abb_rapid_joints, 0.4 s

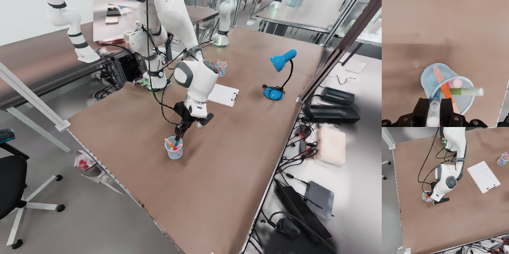R joints -8 24 -18 -112 -25 135 -11, 529 -339 113, -15 -39 -91, 11 -92 38, 15. Camera 820 -624 699, -38 49 -78, 79 61 0
MoveAbsJ [-7.9,24.3,-18.2,-112.2,-24.7,134.7,-10.8], vmax, fine, tool0;
g_MoveTo 14.9;

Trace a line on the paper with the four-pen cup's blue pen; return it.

MoveAbsJ [-7.1,21.4,-17.6,-111.9,-24.8,131.2,-10.8], vmax, fine, tool0;
g_MoveTo 0.0;
